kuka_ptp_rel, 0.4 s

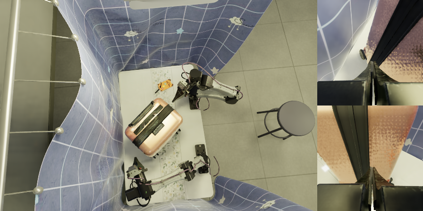R joints -19 17 38 -25 -59 -3, 175 -138 292, 76 64 -3, 64 -76 -1, 0. L joints 17 122 128 -87 80 69, 434 194 290, 31 -93 -17, -91 -34 21, 0. Camera 283 200 1528, -1 -25 -97, -100 9 -1

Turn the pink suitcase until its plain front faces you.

R: PTP_REL {A1 0.00, A2 0.06, A3 0.00, A4 0.04, A5 -0.03, A6 0.00}
L: PTP_REL {A1 0.00, A2 -0.12, A3 -0.28, A4 0.11, A5 -0.01, A6 0.00}
